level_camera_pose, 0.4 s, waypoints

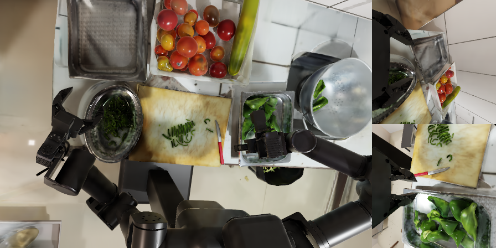R 502 968 -231, 4 96 -28, 100 -3 6, 38. L -105 922 1, 42 59 69, 86 -2 -51, 103. Camera 1195, 25 96 -12, 97 -25 0
R626742192504596472600497506038 L474731250542559569586498449103

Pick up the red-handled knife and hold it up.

R608748190505594465599500513038
